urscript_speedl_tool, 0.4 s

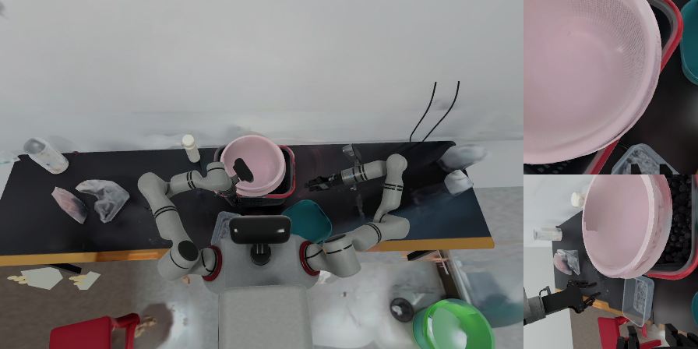R 195 1079 496, -83 56 -1, 56 83 0, 35. L -103 1179 489, 11 98 15, 52 7 -85, 23. Camera 1435, 0 89 45, 100 0 0

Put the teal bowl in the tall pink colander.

speedl(in_tool([0.000, 0.000, 0.000, 0.00, 0.00, 0.00]), a=5) # right
rq_move(112) # right
speedl(in_tool([-0.126, -0.009, 0.067, -0.18, -0.04, -0.63]), a=5) # left
rq_move(159) # left
